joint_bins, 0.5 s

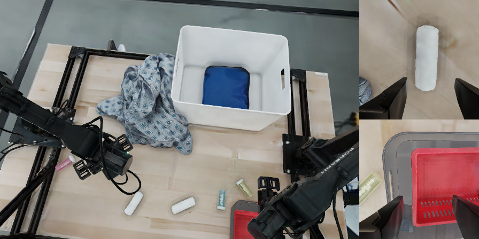R joints 48 87 59 -56 -6 -134, -211 -278 114, -15 0 -99, -99 -1 15, 45. L joints -18 94 55 -52 0 29, -92 216 62, 2 2 -100, -65 76 0, 44. Camera -230 -25 873, 36 3 -93, 11 -99 2

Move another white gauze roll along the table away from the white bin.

128 128 128 128 128 128 147 127 141 123 146 128 127 141
